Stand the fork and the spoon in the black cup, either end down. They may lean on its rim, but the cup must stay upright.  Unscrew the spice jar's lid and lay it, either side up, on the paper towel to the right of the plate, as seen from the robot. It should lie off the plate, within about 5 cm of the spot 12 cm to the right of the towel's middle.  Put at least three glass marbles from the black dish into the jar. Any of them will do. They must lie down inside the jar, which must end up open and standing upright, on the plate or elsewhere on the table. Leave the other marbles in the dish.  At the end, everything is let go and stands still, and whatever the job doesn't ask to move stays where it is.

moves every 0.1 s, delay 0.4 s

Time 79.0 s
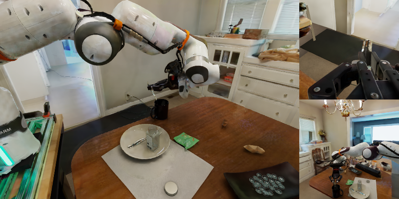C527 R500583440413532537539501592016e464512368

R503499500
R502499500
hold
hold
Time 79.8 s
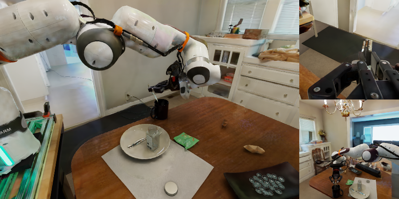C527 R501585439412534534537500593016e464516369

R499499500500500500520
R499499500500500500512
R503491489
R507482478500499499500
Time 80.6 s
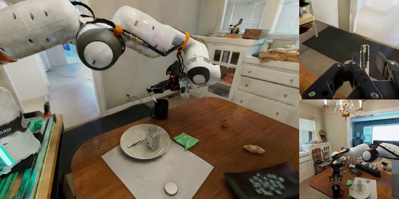C527 R501585438412534534536500593036e464515368

R485493463502487481500
R480498464502486478500
R477500464502485477500
R474500462502485477500
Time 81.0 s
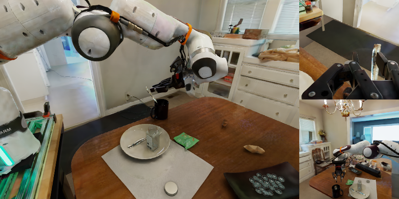C527 R505580428414541530531496595036e464507366

R472500461502485476500
R472500460502485476500
R471500460502485475500
R472500460502485475500
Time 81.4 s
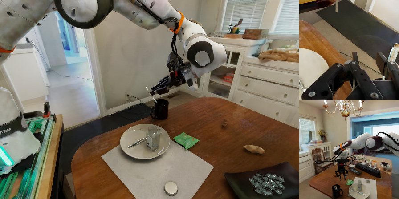C527 R504580418420557519515488598036e459489364

R472500461502484475496
R472500461502484475500
R473500462503484474500
R474500463503484474500
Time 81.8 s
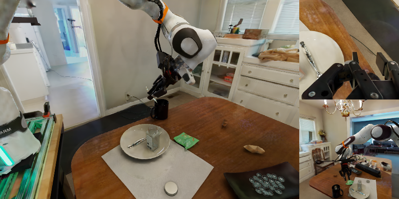C527 R500581408433574509497484599036e449470362

R475499463503484474500
R476498463503484474500
R477498463503484474500
R478498464503485475500
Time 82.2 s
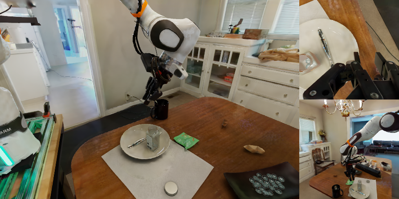C527 R496583397451587502477485596032e435456359

R480502466503486477500
R482506469503487479500
R486514475502490482500
R489521479502492485500
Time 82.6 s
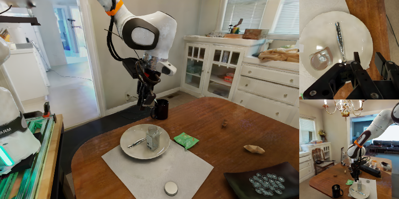C527 R491585387473596499459490591032e421446356

R493530486501494490500
R496536490501496493500
R500540494501498495500
R503540497501499497500
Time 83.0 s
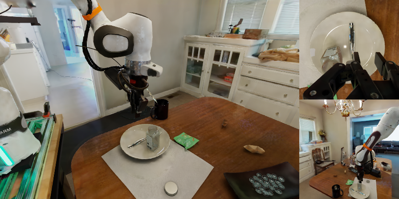C527 R487588378491600499447496585032e411442353

R505537498
R507525500
R508520502
R510516503
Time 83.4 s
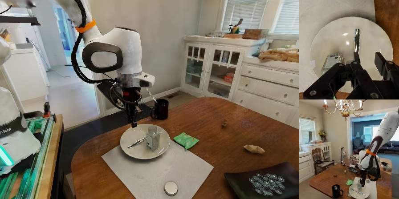C527 R483600374497600499444499583032e416444353

R510514503501501497500
R510513503
R509512504
R509512504
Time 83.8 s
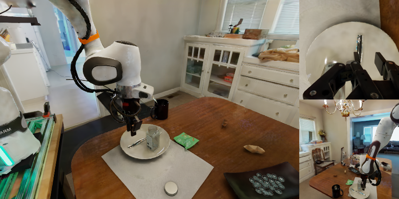C527 R482607373497600499443499582032e423447354

R509511505
R509511505
R509508506
R509505506
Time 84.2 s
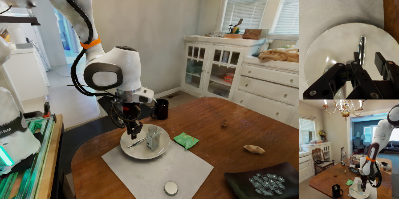C527 R483610372497600499443499582032e427449355

R509503507
R509501507
R508500507
R508500506
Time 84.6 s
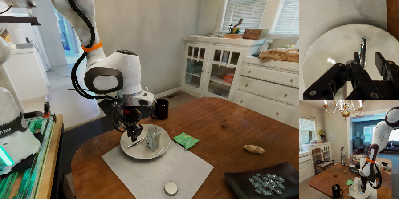C527 R483613372497600499443499582032e429450355

R506501505
R504501504
R502501502
hold
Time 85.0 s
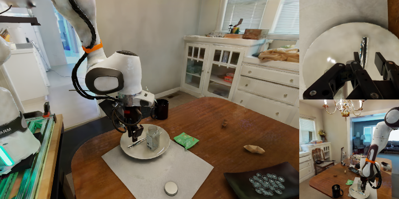C527 R484613372498600499443499582032e430451355

hold
hold
hold
R499508500
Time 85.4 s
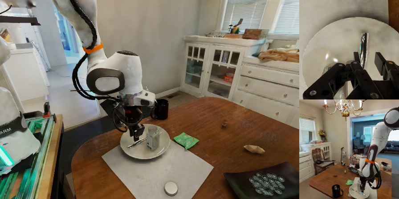C527 R485614373499600500444500583032e431452356

R499514500
R498519500
R499517500
R500516500
R501513500
R502512500
R501510500
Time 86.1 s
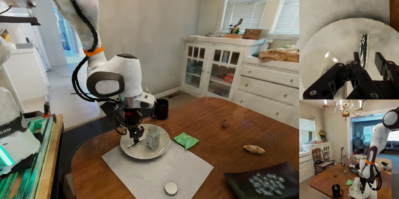C527 R484617374499600500444500583032e433453356

R501510500
R501510499
R501509499
R501507499
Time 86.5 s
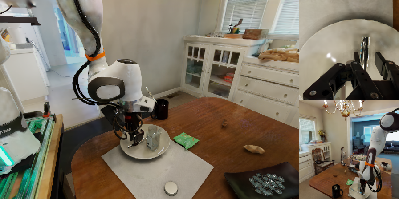C527 R484621374499600500444499583032e437456357

R501504499
R501502499
hold
hold
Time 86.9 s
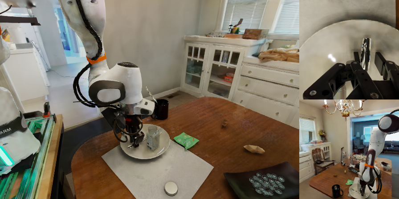C527 R484623374499600500444499583032e439458358

hold
R500501499499500500467
R500501500499500500467
R499501500500500500470
R498501499500500501481
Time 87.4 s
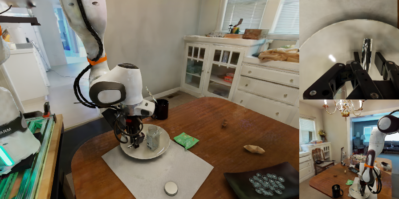C527 R485624374499600500444499583032e440459358

R498501498500500501485
R498501498500500501485
R497489500500500501485
R495477503
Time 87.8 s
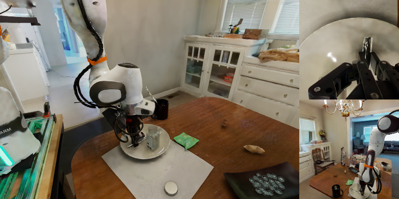C527 R485624374500600500444500583015e439458359

R494460504
R494443505
R493427504
R492417502
R488418504501503502490
R485423507501504504490
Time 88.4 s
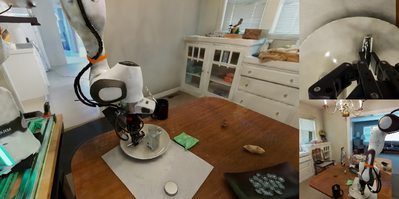C527 R485619375499600499443500583015e435455358

R482438515502507508490
R480451522503510511490
R482462530504514515490
R486469536505517517490
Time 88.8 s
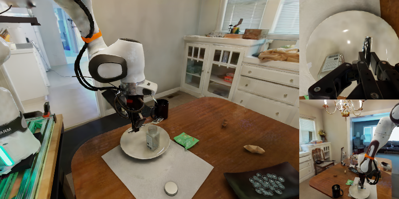C527 R486602376497600499446499584015e422446355

R491472541505519518490
R494473544505519518490
R497475546505519519490
R499476547505519520490
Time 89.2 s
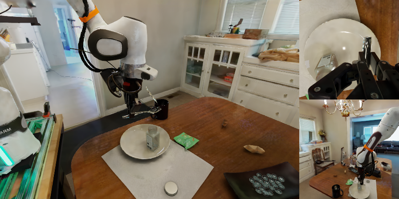C527 R482589381486599502456493590015e410441353

R502477548506520520490
R504477548506520520490
R507476548506520520490
R509475547506519520490
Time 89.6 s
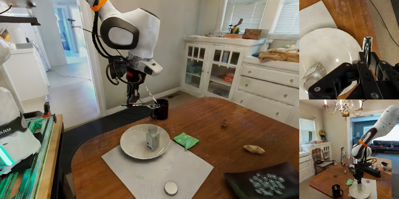C527 R479581392469594510480483596015e412442354

R511474546506519520490
R513474545506519521490
R516474543506520521490
R518474542507520521490
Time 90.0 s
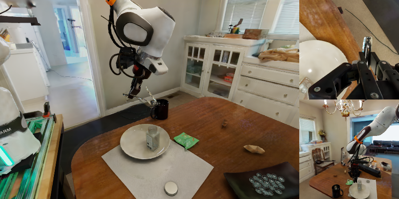C527 R480576402457588520501478597015e418445355

R520475541507520521490
R522474540507520521490
R523474538507519520490
R525474538507519520490
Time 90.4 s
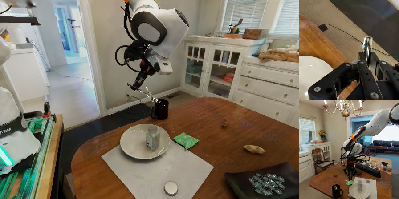C527 R484571412447578533524477594015e426449356

R526474536507519520490
R527475535507520521490
R529476533507520521490
R530476532508519521490
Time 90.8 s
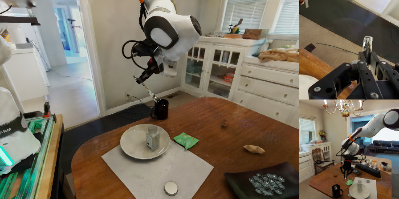C527 R491565422441564550550480584015e435455357

R529478531508518520490
R529480530507517518490
R524486530507514515490
R518489529506510512490
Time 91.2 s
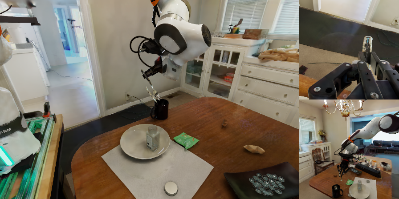C527 R497562429442553562567488573015e441459356

R513491526506507509490
R509492524505504506490
R507492522505503504490
R505492521504502503490
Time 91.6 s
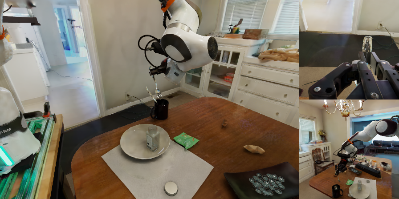C527 R505561435447542573580497560015e446464356

R505492520504502502490
R505493520503502501490
R505493520503502501490
R505494520503502501490
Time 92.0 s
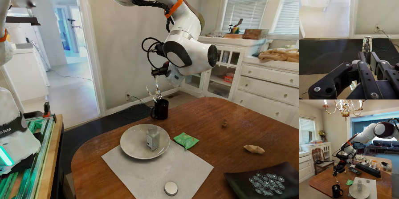C527 R507563439447538576582501557015e449468357

R504492518503502501490
R504491516503502501490
R504489513503502500490
R504488512503502500490
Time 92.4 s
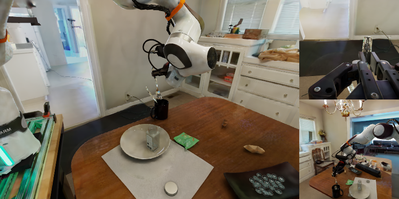C527 R507564441447537576582501557015e450470357

R504488512503502500490
R503488512503502500490
R502490510
R501493507
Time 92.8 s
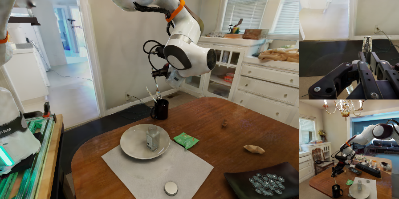C527 R508565443447537576582502557015e451470358

R500496503
hold
hold
hold
